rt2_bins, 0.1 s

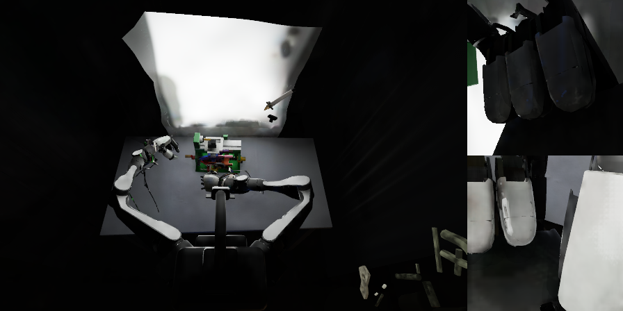R 390 41 68, 18 0 -98, -4 -100 -1, 34, tips 39 104 69, 43 43 75, 26 76 4, 40 74 -8, 53 73 -26. L 535 258 114, -9 -94 -33, 99 -3 -17, 28, tips 36 -100 71, 36 -46 72, 20 -73 12, 33 -72 -2, 47 -71 -16. Camera -172 -18 1301, 51 -3 -86, -1 -100 2

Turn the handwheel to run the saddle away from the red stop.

0 131 128 127 128 128 128 173 128 128 128 128 128 128 128 128 128 128 128 128 128 128 128 128 128 128 128 128 128 161 128 128 128 128 128 128 128 128 128 128 128 128 128 128 128
